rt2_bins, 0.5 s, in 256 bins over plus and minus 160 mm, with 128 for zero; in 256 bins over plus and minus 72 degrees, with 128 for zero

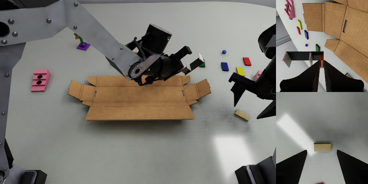R 185 -312 39, -1 0 -100, 65 76 0, 62. L 329 -138 65, 45 -70 -55, 2 62 -78, 7. Camera -88 8 471, 62 -1 -78, -2 -100 0

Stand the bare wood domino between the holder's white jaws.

0 128 128 128 128 128 128 74 128 129 126 129 128 129 255
